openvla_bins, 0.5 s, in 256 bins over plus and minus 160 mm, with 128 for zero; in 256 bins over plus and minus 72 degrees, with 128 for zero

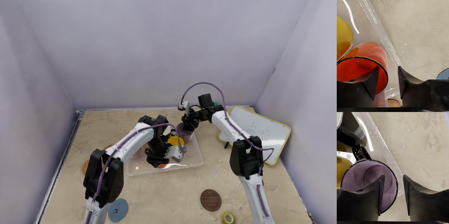R 91 74 989, -71 24 66, 33 -72 61, 38. L -48 233 832, 30 77 56, -29 64 -71, 37. Camera 837, 1 -69 -73

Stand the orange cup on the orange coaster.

127 129 128 128 128 128 0 129 128 128 129 128 128 0
